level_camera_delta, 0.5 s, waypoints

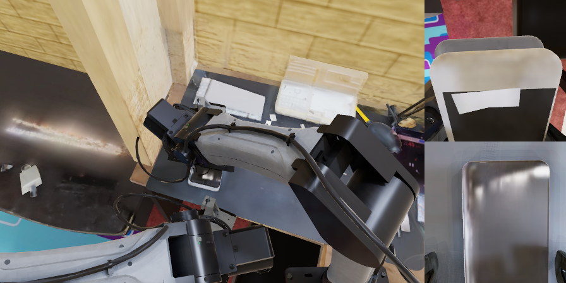R -14 672 285, 8 93 37, 98 0 -20, 94. L -24 618 34, 0 100 0, 92 0 -39, 60. Camera 703, 0 91 42, 100 0 0

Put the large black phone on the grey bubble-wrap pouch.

R508508497498499498499 L500500500500500500460
